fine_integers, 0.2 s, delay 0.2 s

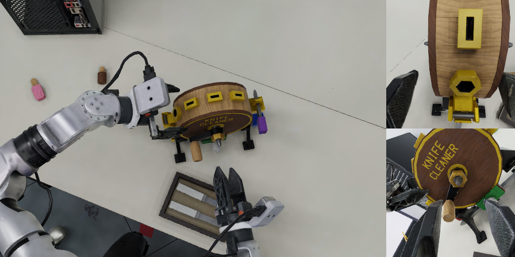R 286 -33 131, 84 54 -1, 32 -51 -80, 39. L 361 95 161, 49 -69 -53, -82 -57 -2, 77. Camera 105 -38 942, 28 11 -95, 37 -93 0
28557,-3269,13060,-17038,3018,-12623,3902,36078,9543,16136,21393,-11405,11996,7717

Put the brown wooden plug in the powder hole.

28542,-3274,13067,-17026,3011,-12626,4022,34837,10190,17695,20973,-11440,12038,7760
